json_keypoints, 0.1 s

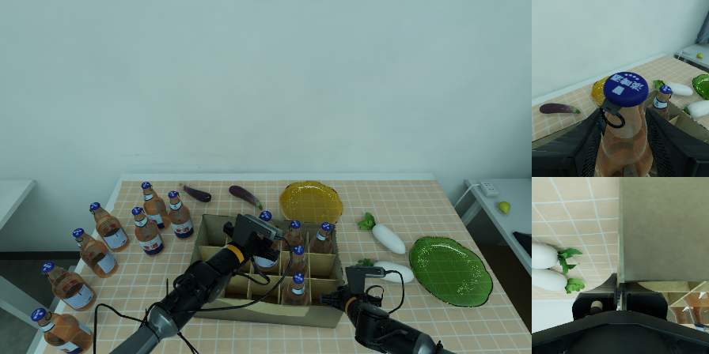R 270 -159 148, 63 -4 -77, 6 100 0, 4. L 358 49 319, 78 -52 -34, -56 -83 -1, 41. Camera -51 59 905, 70 -1 -71, -1 -100 1
{"right": {"points": [194.3, -154.6, 240.2, 269.6, -171.2, 147.6, 271.1, -147.2, 147.6]}, "left": {"points": [264.1, 111.2, 360.2, 341.1, 23.2, 319.3, 375.1, 74.0, 319.6]}}

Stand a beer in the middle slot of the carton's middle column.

{"right": {"points": [194.5, -154.5, 240.3, 270.0, -169.0, 147.6, 271.2, -149.1, 147.6]}, "left": {"points": [266.2, 109.9, 321.0, 354.2, 39.6, 278.5, 365.3, 56.2, 278.6]}}
